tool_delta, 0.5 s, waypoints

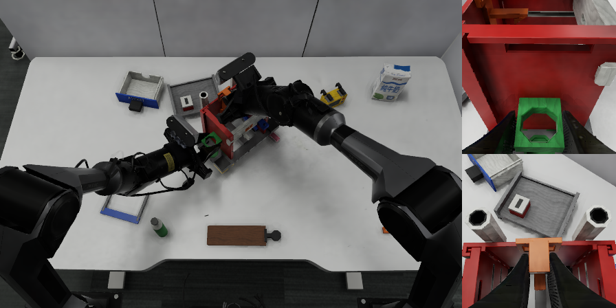R -3 667 452, -47 71 53, 75 0 66, 13. L -50 746 382, 66 49 57, 65 0 -76, 32. Camera 840, 0 90 43, 100 0 0

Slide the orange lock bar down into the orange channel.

R485499513500499500487 L500500500500500500468
